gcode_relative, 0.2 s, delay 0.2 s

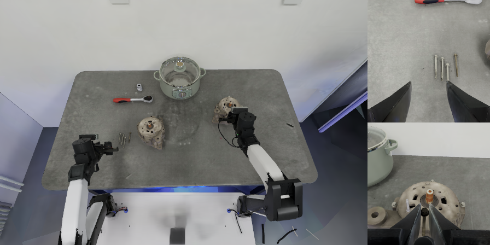R 425 -265 192, 92 4 -38, 4 -100 -1, 8. L 259 334 157, 74 4 -68, 5 -100 0, 39. Camera -107 -16 979, 50 -1 -86, 0 -100 1

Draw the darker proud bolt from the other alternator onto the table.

T1 G91 G1 X-10.7 Y15.8 Z9.3 A-1.3 B5.1 C-1.9 S0.0
T2 G91 G1 X0.0 Y0.0 Z0.0 A0.0 B0.0 C0.0 S39.8
